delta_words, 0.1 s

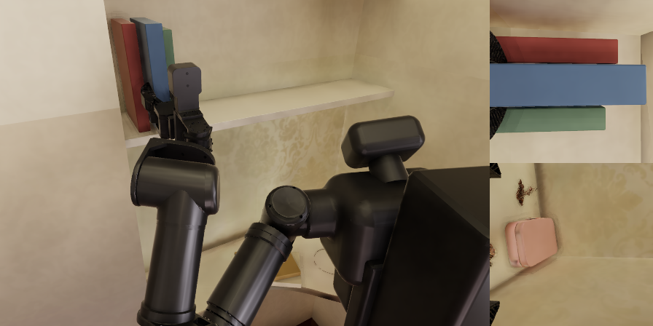R 487 723 849, -27 28 92, 96 2 27, 105. L -191 196 704, -46 -21 87, 88 0 47, 34. Camera 914, 0 48 88, 100 0 0

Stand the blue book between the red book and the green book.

L left 2 down 4 away 7 tipaway 0 close 34
